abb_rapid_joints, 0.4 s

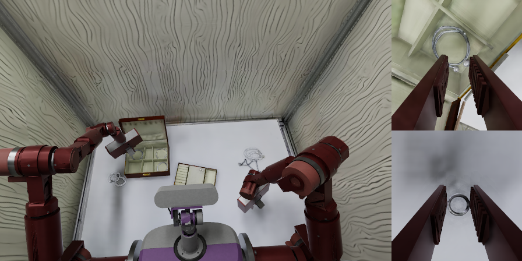R joints 82 104 -59 -124 -26 -31 22, 225 -304 50, -21 -16 -96, -59 80 -1, 21. L joints 109 -94 -81 -86 -15 -38 -20, 529 306 90, 8 0 -100, -55 83 -4, 19. Camera 52 -20 1142, 48 -2 -87, -6 -100 -1
T_ROB_R: MoveAbsJ [81.5,103.6,-58.5,-124.4,-26.2,-30.6,22.0], vmax, fine, tool0;
T_ROB_R: g_MoveTo 21.4;
T_ROB_L: MoveAbsJ [109.0,-93.7,-81.5,-85.9,-15.0,-37.6,-20.3], vmax, fine, tool0;
T_ROB_L: g_MoveTo 18.5;

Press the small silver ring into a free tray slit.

T_ROB_R: MoveAbsJ [78.6,99.4,-57.6,-123.8,-32.3,-21.6,16.1], vmax, fine, tool0;
T_ROB_R: g_MoveTo 17.2;
T_ROB_L: g_MoveTo 19.4;
